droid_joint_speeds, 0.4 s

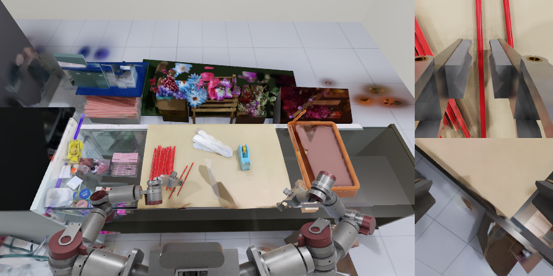R joints 135 -28 -88 -122 84 130 11, 316 -460 138, 30 2 -96, 64 -74 18, 82. L joints 30 79 -16 -86 -36 77 -59, 480 114 24, 41 -23 -88, -47 -88 1, 16. Camera -83 -20 1325, 55 -3 -83, -2 -100 2

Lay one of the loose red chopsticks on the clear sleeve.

[0.00, 0.00, 0.00, 0.00, 0.00, 0.00, 0.00, 0.01, 0.02, 0.01, 0.01, 0.02, 0.02, -0.02, 0.00, 0.79]
